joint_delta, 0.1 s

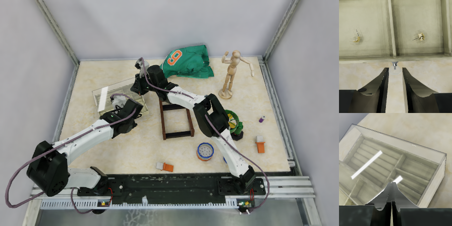R joints 41 139 110 9 -21 16, 458 188 122, 43 85 -30, 76 -52 -39, 0. L joints -36 75 47 -33 -35 -48, 277 201 97, 65 24 -72, 36 -93 2, 19. Camera -165 -23 952, 50 2 -87, 0 -100 -3

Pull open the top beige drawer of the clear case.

R501514496472507499500 L500509499490501499497
